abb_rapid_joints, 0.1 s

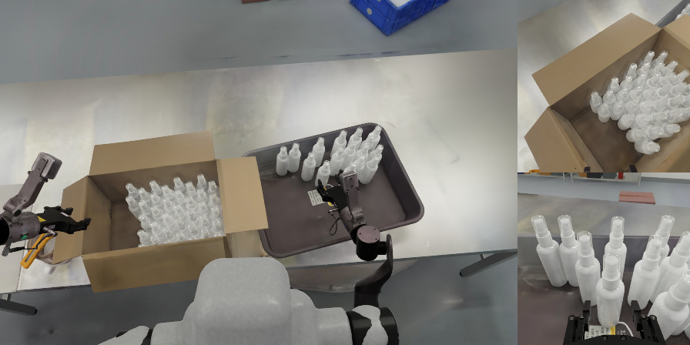R joints -18 10 15 -130 6 45 22, 445 -263 105, 90 19 -39, 21 -98 0, 49. L joints -47 120 27 -110 -63 60 -66, 311 404 325, 42 -27 -87, -54 -84 0, 49. Camera -39 -18 1206, 44 -3 -90, -8 -100 -1
T_ROB_R: MoveAbsJ [-18.1,10.2,15.1,-129.7,6.3,45.0,21.6], vmax, fine, tool0;
T_ROB_R: g_MoveTo 49.3;
T_ROB_L: MoveAbsJ [-47.4,120.2,27.0,-109.8,-62.7,60.3,-66.0], vmax, fine, tool0;
T_ROB_L: g_MoveTo 48.9;

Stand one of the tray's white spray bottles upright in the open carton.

T_ROB_R: MoveAbsJ [-16.9,10.2,14.2,-127.9,5.9,44.4,21.4], vmax, fine, tool0;
T_ROB_R: g_MoveTo 49.4;
T_ROB_L: MoveAbsJ [-47.4,120.3,26.9,-109.7,-62.8,60.2,-65.9], vmax, fine, tool0;
T_ROB_L: g_MoveTo 48.3;
